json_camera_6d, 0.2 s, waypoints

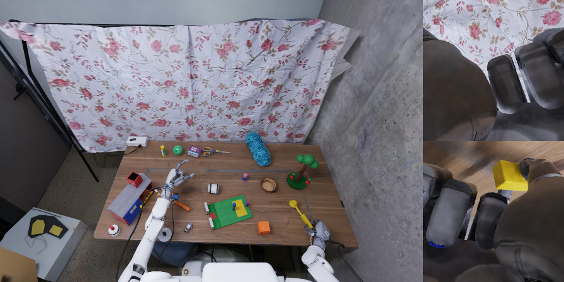R 539 465 1194, -15 20 97, -96 21 -19, 14, tips -53 -157 226, -53 -179 227, -26 -142 131, -7 -150 124, 12 -154 121. L -118 164 1223, 94 -25 24, -34 -59 73, 95, tips -65 113 226, -70 226 224, -20 146 129, -1 149 124, 18 153 119. Camera 1251, 0 -66 -75
{"right": {"position": [0.539, 0.465, 1.194], "rotation": [0.243, 0.956, -0.163, -0.959, 0.211, -0.188], "gripper": 0.014, "thumb": [-0.053, -0.157, 0.226], "index": [-0.053, -0.179, 0.227], "middle": [-0.026, -0.142, 0.131], "ring": [-0.007, -0.150, 0.124], "little": [0.012, -0.154, 0.121]}, "left": {"position": [-0.118, 0.164, 1.223], "rotation": [0.043, 0.770, 0.637, -0.342, -0.587, 0.734], "gripper": 0.095, "thumb": [-0.065, 0.113, 0.226], "index": [-0.070, 0.226, 0.224], "middle": [-0.020, 0.146, 0.129], "ring": [-0.001, 0.149, 0.124], "little": [0.018, 0.153, 0.119]}}

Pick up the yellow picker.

{"right": {"position": [0.529, 0.456, 1.193], "rotation": [0.285, 0.944, -0.164, -0.947, 0.252, -0.197], "gripper": 0.000, "thumb": [-0.053, -0.157, 0.226], "index": [-0.053, -0.178, 0.227], "middle": [-0.026, -0.142, 0.131], "ring": [-0.007, -0.150, 0.124], "little": [0.012, -0.154, 0.121]}, "left": {"position": [-0.108, 0.167, 1.220], "rotation": [0.002, 0.765, 0.644, -0.334, -0.607, 0.721], "gripper": 0.054, "thumb": [-0.061, 0.127, 0.229], "index": [-0.063, 0.209, 0.228], "middle": [-0.020, 0.146, 0.129], "ring": [-0.001, 0.149, 0.124], "little": [0.018, 0.153, 0.119]}}
